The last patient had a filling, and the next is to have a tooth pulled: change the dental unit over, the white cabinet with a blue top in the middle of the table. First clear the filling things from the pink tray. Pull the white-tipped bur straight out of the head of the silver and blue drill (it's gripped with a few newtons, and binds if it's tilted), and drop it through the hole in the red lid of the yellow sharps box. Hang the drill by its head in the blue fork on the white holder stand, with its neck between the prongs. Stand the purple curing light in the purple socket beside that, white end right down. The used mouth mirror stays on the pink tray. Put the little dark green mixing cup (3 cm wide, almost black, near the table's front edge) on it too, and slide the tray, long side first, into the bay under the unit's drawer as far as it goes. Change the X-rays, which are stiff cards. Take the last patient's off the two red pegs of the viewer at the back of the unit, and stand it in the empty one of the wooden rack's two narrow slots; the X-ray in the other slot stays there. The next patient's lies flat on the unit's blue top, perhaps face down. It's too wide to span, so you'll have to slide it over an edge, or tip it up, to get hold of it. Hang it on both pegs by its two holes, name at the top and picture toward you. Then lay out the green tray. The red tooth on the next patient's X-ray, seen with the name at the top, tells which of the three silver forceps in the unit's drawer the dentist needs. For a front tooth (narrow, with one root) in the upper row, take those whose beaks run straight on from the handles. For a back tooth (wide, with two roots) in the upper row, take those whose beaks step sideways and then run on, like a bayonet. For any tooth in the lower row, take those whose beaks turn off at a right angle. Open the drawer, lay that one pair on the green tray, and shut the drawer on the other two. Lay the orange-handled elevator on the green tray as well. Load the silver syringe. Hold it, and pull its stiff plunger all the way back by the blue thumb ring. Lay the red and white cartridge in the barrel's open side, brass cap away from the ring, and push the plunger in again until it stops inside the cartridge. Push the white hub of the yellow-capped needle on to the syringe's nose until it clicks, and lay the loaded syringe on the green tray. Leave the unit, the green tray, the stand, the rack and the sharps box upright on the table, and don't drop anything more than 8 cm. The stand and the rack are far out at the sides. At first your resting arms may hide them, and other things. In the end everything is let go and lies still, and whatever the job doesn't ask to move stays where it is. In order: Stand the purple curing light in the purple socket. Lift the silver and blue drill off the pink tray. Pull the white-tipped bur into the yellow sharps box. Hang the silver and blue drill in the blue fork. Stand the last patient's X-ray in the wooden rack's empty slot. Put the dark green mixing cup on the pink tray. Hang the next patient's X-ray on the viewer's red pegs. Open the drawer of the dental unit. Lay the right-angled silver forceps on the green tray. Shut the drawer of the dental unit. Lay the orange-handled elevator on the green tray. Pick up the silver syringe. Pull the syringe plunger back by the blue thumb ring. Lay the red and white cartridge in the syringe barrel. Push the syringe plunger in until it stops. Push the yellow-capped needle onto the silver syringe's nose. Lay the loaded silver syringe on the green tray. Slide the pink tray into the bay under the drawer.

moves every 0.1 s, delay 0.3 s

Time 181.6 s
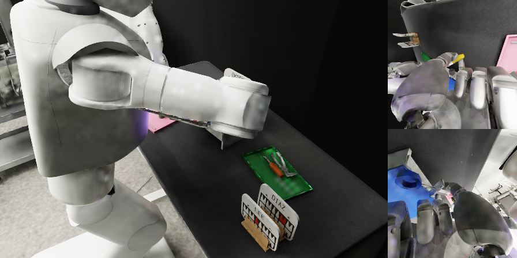C539 R507678474488599501467496406015e521592378 L480679483499581442530556578009e442561531

hold
hold
hold
hold
hold
L500500500
L500499499
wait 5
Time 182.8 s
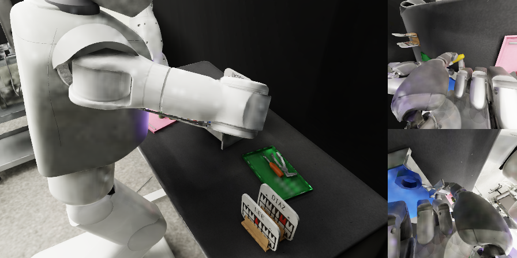C539 R507678474488599501467497406015e521592378 L479679483499582442529556578009e442560531

hold
hold
hold
L500500499
L500501499
hold
hold
hold
hold
hold
hold
L501500500
hold
hold
hold
hold
hold
hold
hold
L500499500
L501499500
hold
hold
hold
hold
hold
hold
L500500499
L501500499
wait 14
L500501500500500500509
hold
hold
hold
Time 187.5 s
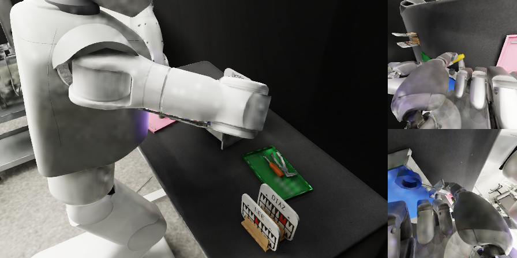C539 R507678474488599500467496406015e521592378 L480679483499582442529556578009e443560530

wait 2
L499500501
hold
L499500501
L498500501
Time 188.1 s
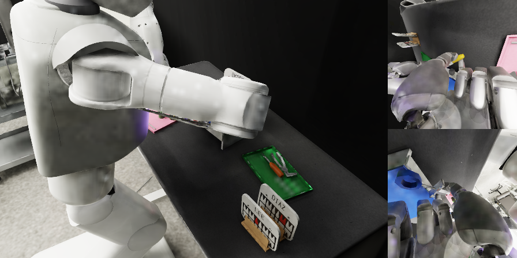C539 R507678474488599500467496406015e521592378 L480679483499581442529556578009e443561530

L498500501
L498500501
L498500501
L498500501
hold
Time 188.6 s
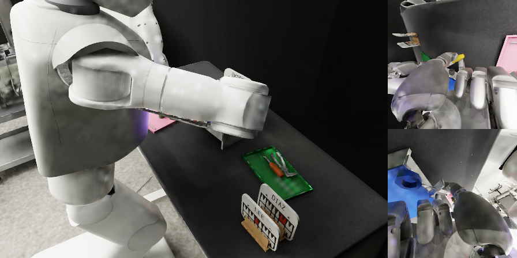C539 R507678474488599501467496406015e521592378 L480679483499581442529556578009e442561531

hold
hold
hold
L499501501500500501490
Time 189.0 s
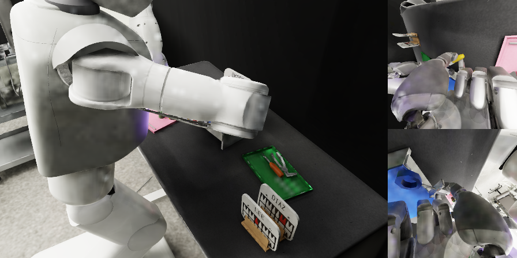C539 R507678474488599501467496406015e521592378 L479679483499581442529556578009e442560531

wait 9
L497500501
L494500502
L494499502
L495499501
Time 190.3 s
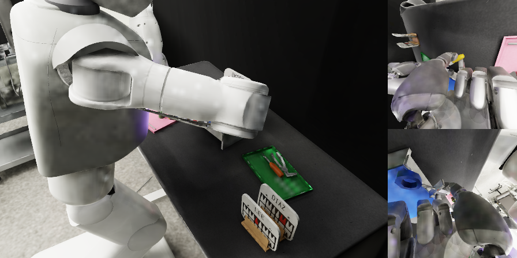C539 R507678474488599501467496406015e521592378 L478679484498581442529556578009e442560531

L497500501
hold
L502499499
L503499499
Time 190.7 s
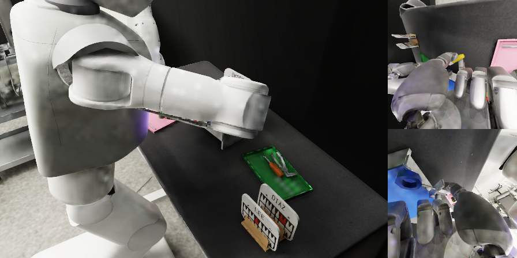C539 R507678474488599500467496406015e521592378 L476679484498581442528556578009e441560532

L504499499
L504500498
L504500498
L503500498
